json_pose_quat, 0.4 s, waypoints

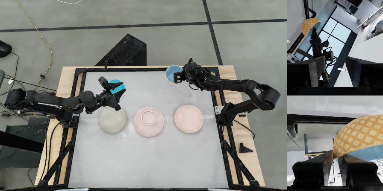R 279 -227 119, 75 29 -59, -28 95 11, 8. L 107 123 258, 60 -80 -7, 44 26 86, 37. Camera -297 5 1016, 42 1 -91, -1 -100 -2
{"right": {"position": [0.279, -0.227, 0.119], "rotation": [0.439, -0.104, 0.885, 0.111], "gripper": 0.008}, "left": {"position": [0.107, 0.123, 0.258], "rotation": [0.682, 0.608, 0.405, 0.036], "gripper": 0.037}}

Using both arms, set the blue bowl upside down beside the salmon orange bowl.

{"right": {"position": [0.271, -0.204, 0.148], "rotation": [0.500, -0.191, 0.838, 0.103], "gripper": 0.000}, "left": {"position": [0.118, 0.092, 0.244], "rotation": [0.653, 0.513, 0.544, -0.120], "gripper": 0.038}}
